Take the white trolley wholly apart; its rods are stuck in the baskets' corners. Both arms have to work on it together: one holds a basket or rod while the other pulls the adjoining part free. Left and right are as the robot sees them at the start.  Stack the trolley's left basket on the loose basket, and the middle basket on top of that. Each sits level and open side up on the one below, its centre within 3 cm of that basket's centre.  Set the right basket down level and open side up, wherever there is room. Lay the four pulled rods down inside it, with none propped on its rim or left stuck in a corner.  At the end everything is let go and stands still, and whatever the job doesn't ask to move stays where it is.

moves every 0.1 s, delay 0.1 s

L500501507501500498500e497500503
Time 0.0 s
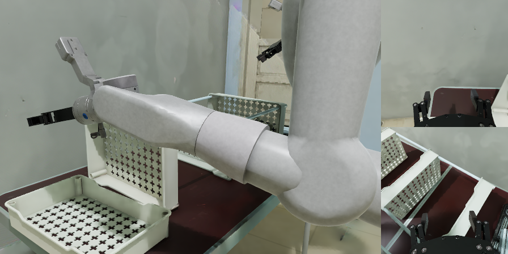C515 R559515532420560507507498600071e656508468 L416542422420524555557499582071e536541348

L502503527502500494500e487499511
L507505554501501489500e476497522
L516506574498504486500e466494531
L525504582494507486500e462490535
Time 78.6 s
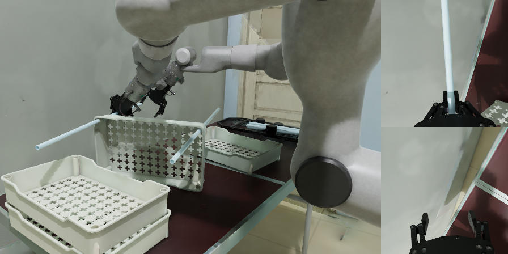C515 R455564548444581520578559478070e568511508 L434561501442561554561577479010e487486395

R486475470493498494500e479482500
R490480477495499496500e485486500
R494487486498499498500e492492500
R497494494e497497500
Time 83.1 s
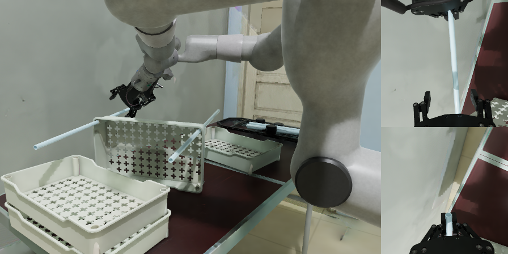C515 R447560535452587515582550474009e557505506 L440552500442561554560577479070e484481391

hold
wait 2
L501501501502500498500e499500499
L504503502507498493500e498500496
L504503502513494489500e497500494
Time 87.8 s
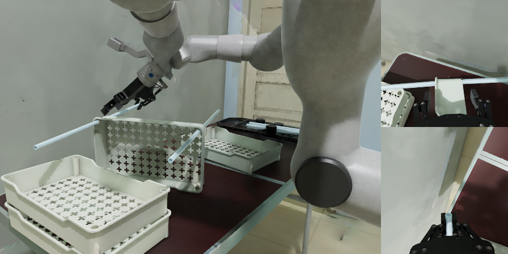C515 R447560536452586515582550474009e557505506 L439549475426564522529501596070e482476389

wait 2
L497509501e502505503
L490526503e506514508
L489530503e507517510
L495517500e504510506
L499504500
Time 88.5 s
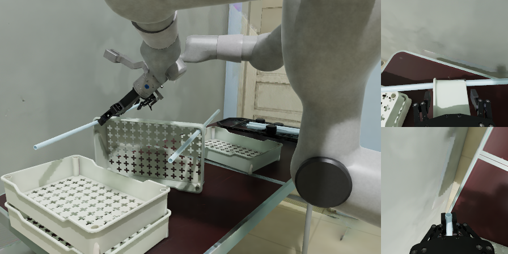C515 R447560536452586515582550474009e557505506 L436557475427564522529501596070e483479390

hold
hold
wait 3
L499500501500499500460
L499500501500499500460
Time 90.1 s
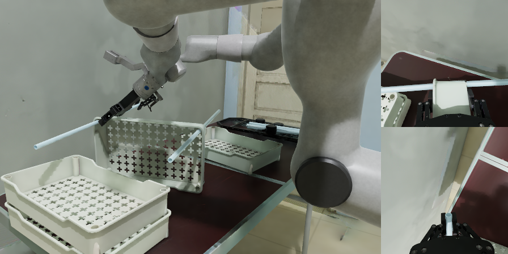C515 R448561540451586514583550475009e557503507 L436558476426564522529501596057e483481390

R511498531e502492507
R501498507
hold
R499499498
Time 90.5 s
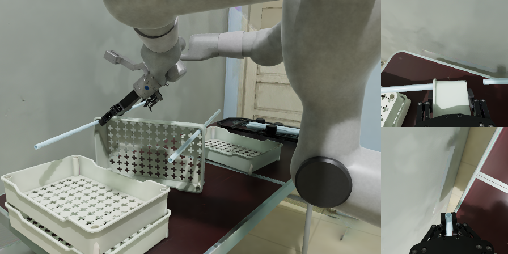C515 R452560549452586515582550474009e558501509 L436558476426564522529501596057e483482390

R499500498
hold
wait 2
R504502500501498499492e503501502
R517509500502492496491e512503506
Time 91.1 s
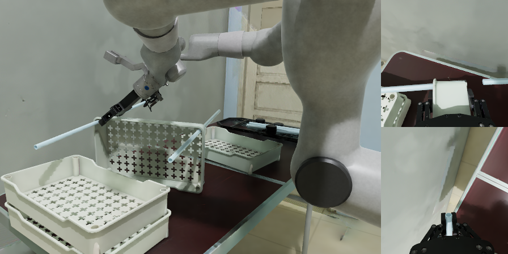C515 R451560548452586515583550474009e559501509 L436558476426564522529501596057e483482390

R537519502504485491491e525504513
R557529503506480487491e536505517
R571534501506475483491e544504518
R583538498506473481492e547501518
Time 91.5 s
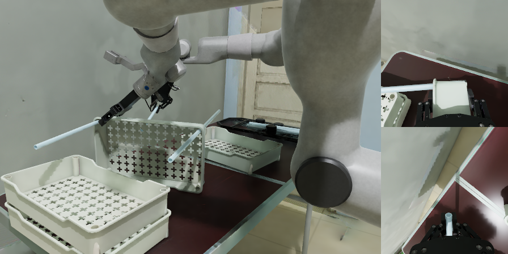C515 R467568546461592509592539500009e568502514 L436558476426564522529501596057e483482390

R586535497505474480491e547498516
R584531497504477480491e542496512
R568522497502481485491e534495509
R545513498501489490491e522496505
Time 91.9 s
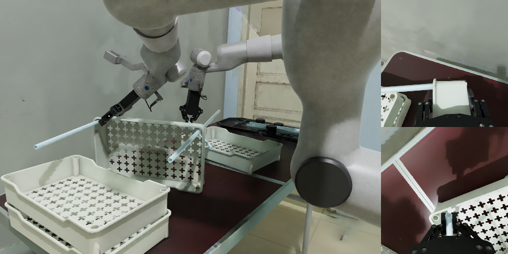C515 R498581544484599504592513537009e584502519 L436558476426564522529501596057e483482390

R521505501501496495492e510498502
R505501501
R502500501
R502500502
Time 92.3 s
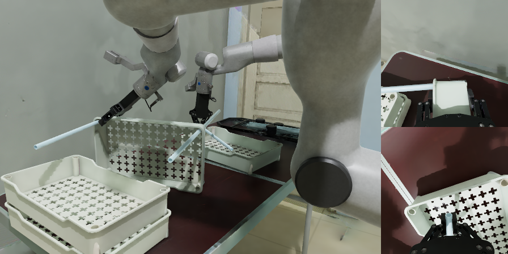C515 R506583543490599504590507543009e589501520 L436558476426564522529501596057e483482390

R502500502
R502500502
R502500501
hold
hold
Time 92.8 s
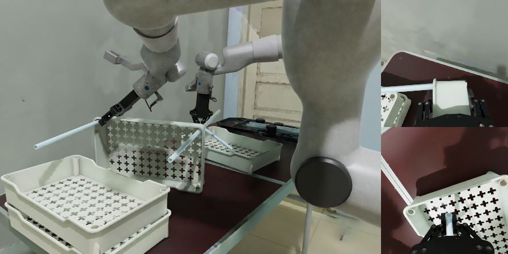C515 R507583543490599504590507543009e589501520 L436558476426564522529501596057e483482390

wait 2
R504505502501498498491e499501500
R516519507504491492492e493503498
R528532512507483485492e487505496
R534534514507480480492e483506495
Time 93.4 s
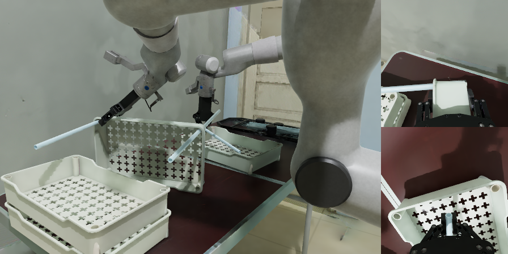C515 R514590547501599510583493555009e587502520 L436558476426564522529501596057e483482390

R533527514506481481491e483505495
R521515509504487487492e488503496
R507505503501495495492e494501498
hold
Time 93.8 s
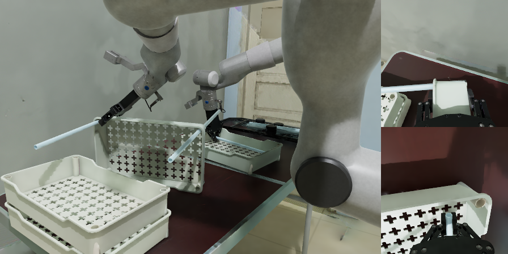C515 R524598552518597518569474568009e583503518 L436558476426564522529501596057e483482390

R498500499
R498500499
R498500499
hold
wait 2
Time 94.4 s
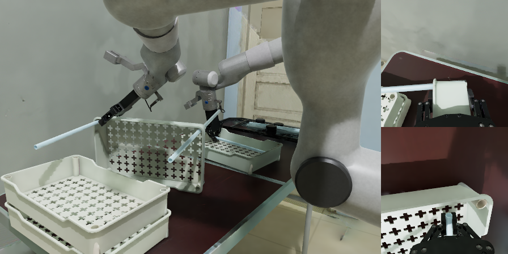C515 R524598552518597518569475568009e582503518 L436558476426564522529501596057e483482390

hold
R500499500500500500523
R500499500500500500523
R500499500500500500518
R500499500500500500505
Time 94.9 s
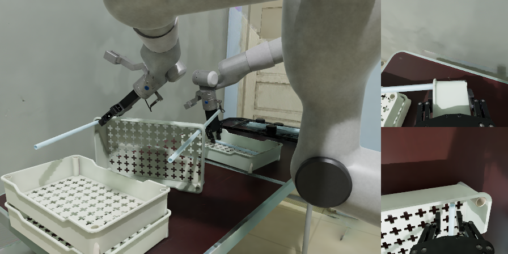C515 R524597552518597518568474568029e582503518 L436558476426564522529501596057e483482390

hold
hold
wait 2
L503500505500503500490e499501499
L511499521501513501490e498502496
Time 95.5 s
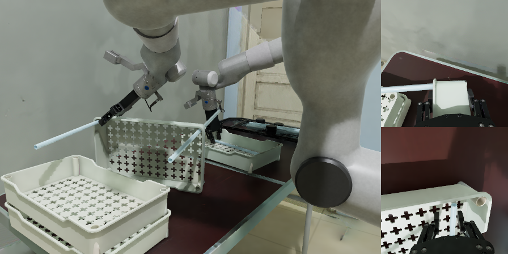C515 R524597552518597518568475568031e582503518 L436558476426564522530502595057e483482390

L526497539502526501490e497504493
L544497549502535501490e496506490
L559496549502539501490e496508489
L569497542500540501490e497508489
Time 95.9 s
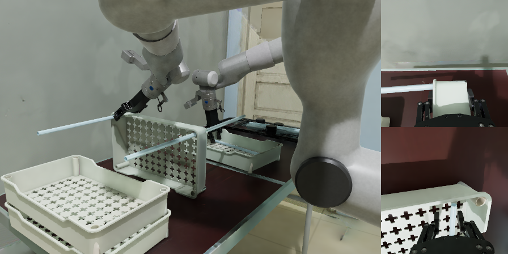C515 R524597552518597518568474568031e582503518 L449557492440562550565502576058e482484387

L571498530499538501490e497507489
L565499517498533500490e497506489
L552500506497525500490e498505491
L532501501498515500490e499503494
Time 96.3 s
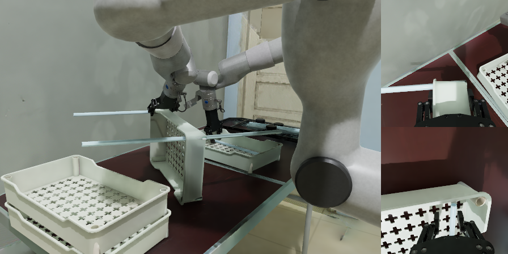C515 R524597552518597518568474568031e582503518 L478557503474564573595505529058e481487382

L514500501500506499490e499501498
L504500500
L503500500
L503500500
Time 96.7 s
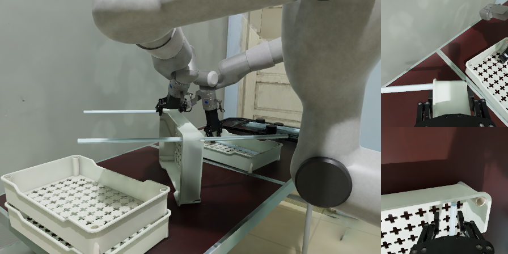C515 R524597552518597518568474568031e582503518 L481558503478564574597504525057e481487381

L503500501
L503500501
L502500501
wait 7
R487494493498499504500e500498501
R454477476492495515500e502493504
R421452456487490527500e504488507
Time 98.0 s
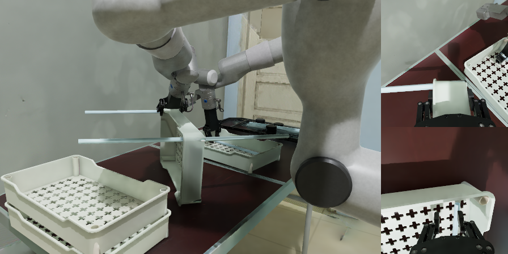C515 R516594547508599513568485572031e583501519 L482558503479564574597504524057e481487381

R411430444485486532500e506484508
R425425445487486529500e506485508
R455444463492490519500e504489505
R483475485497496508500e502495502
